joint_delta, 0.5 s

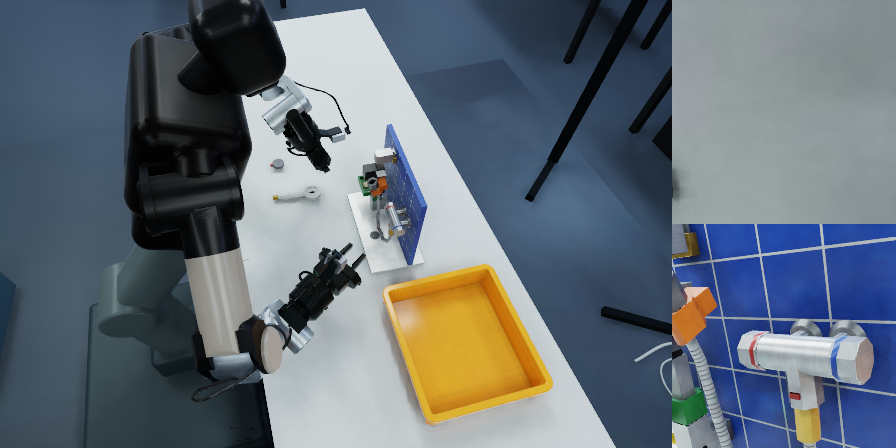R joints -16 -50 61 -89 127 57 76, 291 -148 149, 83 55 8, 55 -82 -13, 30. L joints -38 64 -53 -125 24 73 5, 298 218 94, 38 3 -93, 14 -99 3, 34. Camera 92 -727 1114, 15 57 -81, 97 -26 0

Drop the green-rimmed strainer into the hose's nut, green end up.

R500500500500500500500501 L450533544685814465697499
